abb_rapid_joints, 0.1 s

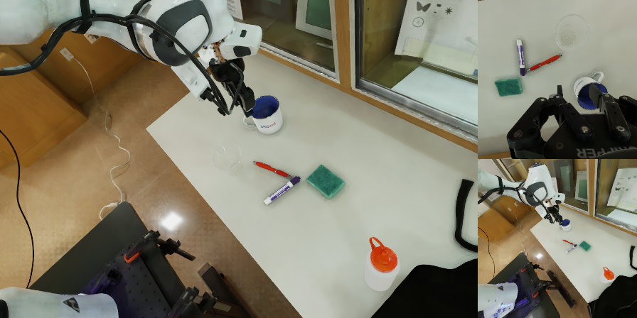R joints 4 25 3 -111 1 135 16, 607 85 219, -4 4 -100, 19 98 3, 49. Camera 386 -393 700, 17 60 -78, 70 -63 -33
MoveAbsJ [4.0,25.3,3.4,-111.4,0.8,135.3,16.4], vmax, fine, tool0;
g_MoveTo 49.5;

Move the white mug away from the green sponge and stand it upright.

MoveAbsJ [5.8,33.8,2.3,-102.9,-1.2,136.1,20.0], vmax, fine, tool0;
g_MoveTo 49.9;
